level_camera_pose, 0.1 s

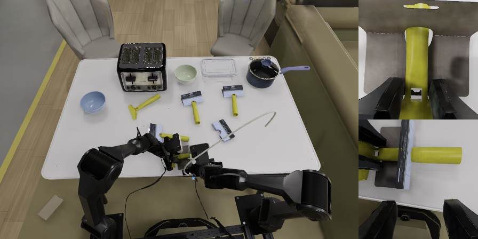R 83 807 291, -11 88 47, 98 1 21, 44. L -6 889 362, 55 83 6, 12 -1 -99, 23. Camera 906, 0 84 54, 100 0 0
R521702323489588547598501521044 L499722341555583506512499401023

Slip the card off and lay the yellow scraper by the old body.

R516701325488585551599505516045 L498723340554584506513499401000
